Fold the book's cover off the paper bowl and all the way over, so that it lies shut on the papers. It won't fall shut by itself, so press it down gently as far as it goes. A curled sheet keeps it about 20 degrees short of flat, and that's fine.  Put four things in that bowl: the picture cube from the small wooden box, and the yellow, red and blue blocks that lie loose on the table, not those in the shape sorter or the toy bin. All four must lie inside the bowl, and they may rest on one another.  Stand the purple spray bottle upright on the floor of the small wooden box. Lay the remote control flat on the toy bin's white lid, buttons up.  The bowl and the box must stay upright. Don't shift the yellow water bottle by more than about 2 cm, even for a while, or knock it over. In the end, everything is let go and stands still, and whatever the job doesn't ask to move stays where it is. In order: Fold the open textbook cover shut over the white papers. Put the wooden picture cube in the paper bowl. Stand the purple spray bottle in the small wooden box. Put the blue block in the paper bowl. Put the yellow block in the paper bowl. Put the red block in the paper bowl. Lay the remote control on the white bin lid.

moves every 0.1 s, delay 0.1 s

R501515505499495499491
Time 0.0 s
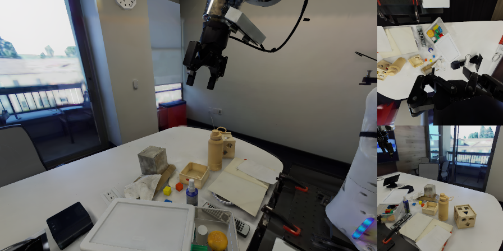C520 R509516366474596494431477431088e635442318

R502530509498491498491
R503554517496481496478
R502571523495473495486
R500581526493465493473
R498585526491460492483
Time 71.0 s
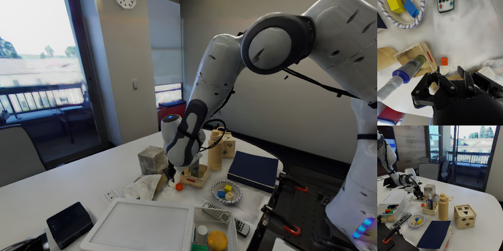C520 R484632413503598520429516431061e548487351

R501497500
R502497499
R502498499
R502498499
R502498498
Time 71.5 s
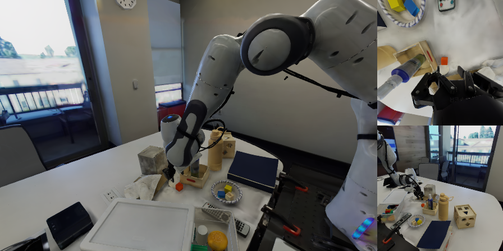C520 R484632413503598520430516430061e548487351

R502498499
R502498498
R502498499
R502498498
R502498498
R502498498
R502498499
R502498499
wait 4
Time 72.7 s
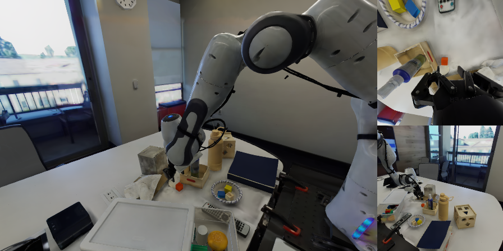C520 R485632413503598520430516431061e548486351

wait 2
R495514505
R490527510
R490540513
R490550516
R490551516
R490548515
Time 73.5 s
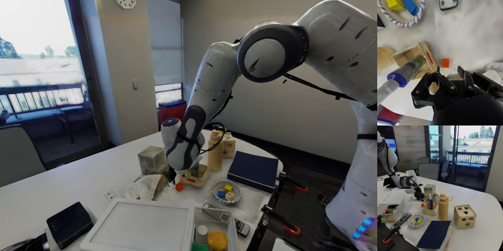C520 R485638414505598520430518431061e546491352

R488541514500499503500
R487534512500499504500
R490525508500499504495
R495518504500500504495
R495514503500500504500
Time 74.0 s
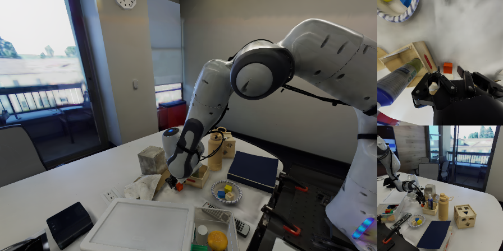C520 R486648416506598520431519430058e544500355

R494511503500500504500
R494510503500500503500
R494510503500500503500
R494510503500500503500
R494510503500500503500
R494510503500500503465
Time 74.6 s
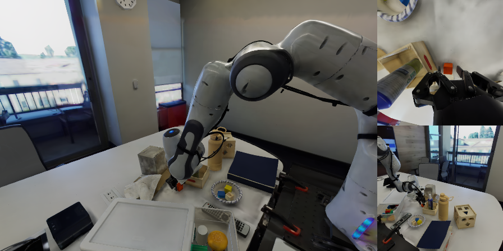C520 R486649416505598520431518430056e544501355

R495508503500500502465
R495505503500500501460
R496502502500500501460
R497500501500499501467
R499500499500499500469
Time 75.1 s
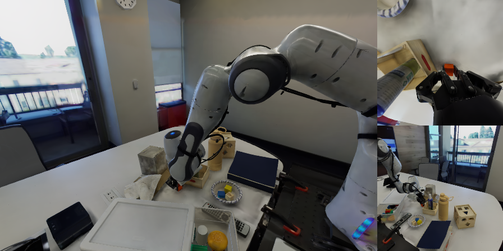C520 R485652417503598520430516430032e544503356

R501500499500500500469
R501500499500500500469
hold
R501486496
R500472493
R513464489
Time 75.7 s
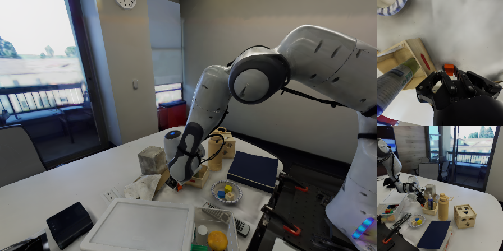C520 R484651417502598520430516430032e544502356

R528459485
R554457479
R574457475499501498490
R585460472499502497490
R589463470500502498490
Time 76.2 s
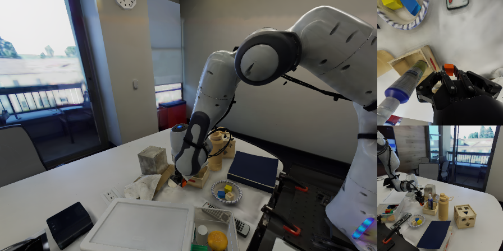C520 R491643415501598520430515430032e547493356

R588470468
R588476467500501498490
R581482468
R573485471
R560487477
